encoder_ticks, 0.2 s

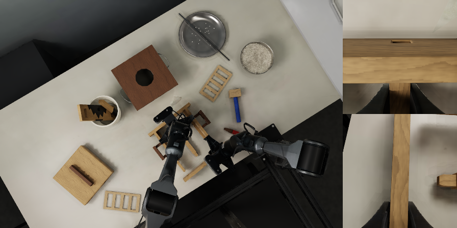R joints 45 89 -27 59 30 -106, 119 -62 40, -6 46 -88, 99 13 0, 12. L joints -40 122 -84 3 52 -56, 294 -5 17, 9 -1 -100, 12 -99 2, 16. Camera 247 52 1331, 8 -5 -100, -52 -86 0
2555,3056,1738,2718,2392,845,12,1591,3439,1095,2084,2641,1408,16

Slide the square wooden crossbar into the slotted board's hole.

2555,3056,1737,2718,2392,845,4,1605,3448,1077,2086,2646,1423,0
